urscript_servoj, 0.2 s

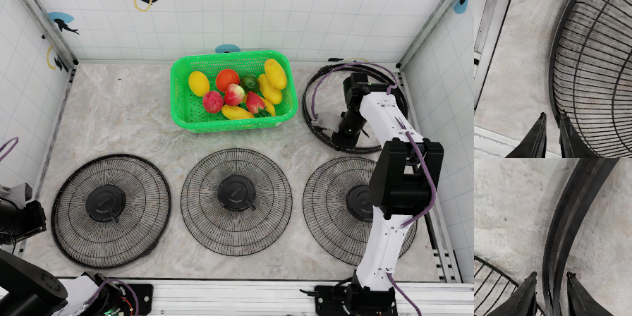R joints 1 130 105 -66 0 -66, 433 -312 25, -1 0 -100, 91 -42 -1, 23. L joints 49 82 57 -62 1 23, 158 485 82, 6 2 -100, 45 -89 1, 11. Camera -1 -5 857, 42 0 -91, 1 -100 0
servoj([0.0145, 2.2604, 1.8264, -1.1485, -0.0053, -1.1602]) # right
rq_move(192) # right
servoj([0.8546, 1.4334, 0.9892, -1.0857, 0.0247, 0.4044]) # left
rq_move(225) # left

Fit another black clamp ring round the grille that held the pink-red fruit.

servoj([0.0182, 2.2495, 1.8089, -1.1450, -0.0059, -1.1568]) # right
rq_move(191) # right
rq_move(222) # left
